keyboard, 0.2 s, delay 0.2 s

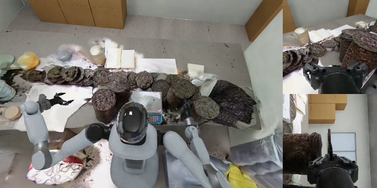R 385 1118 556, -5 0 100, 0 -100 0, 10. L -558 1114 555, 49 60 63, 80 -1 -61, 102. Camera 1540, 2 89 46, 100 -2 0

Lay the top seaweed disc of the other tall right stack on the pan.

R> a21 r2 s11 q7 x2
